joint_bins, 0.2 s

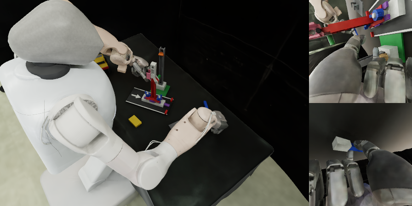R joints 29 -33 69 75 -127 26 -27, 558 -313 34, 17 17 -97, -80 60 -3, 11, tips -41 -87 195, -39 -105 194, -22 -78 97, -3 -80 91, 16 -85 80. L joints 93 -49 -33 97 -22 -13 -8, 445 80 102, -13 -84 -53, 77 25 -58, 33, tips -45 76 196, -43 118 196, -25 78 97, -3 80 93, 15 86 83. Camera -18 -594 950, 36 49 -79, 80 -61 -1

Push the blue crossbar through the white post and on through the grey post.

128 128 128 128 128 128 128 0 128 128 128 128 128 128 128 128 128 128 128 128 128 128 128 107 112 163 128 138 169 132 92 128 128 128 128 128 128 128 128 128 128 128 128 128 128 128
